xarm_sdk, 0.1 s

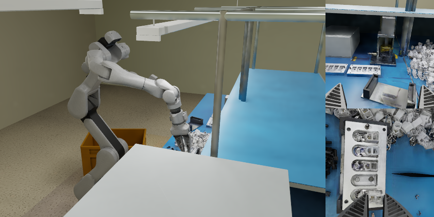R 628 -314 96, 23 10 -97, 97 -4 23, 23. L 337 260 199, 93 0 -36, 1 -100 2, 119. Camera 993 -1658 848, -33 88 -34, 94 35 0
right.set_servo_cartesian([627.7, -313.8, 95.9, 166.8, -6.0, 89.3])
right.set_gripper_position(162)
left.set_servo_cartesian([336.6, 260.2, 199.4, 176.0, -68.9, 4.3])
left.set_gripper_position(844)

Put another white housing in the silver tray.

right.set_servo_cartesian([625.3, -313.8, 93.5, 166.9, -6.0, 89.3])
right.set_gripper_position(115)
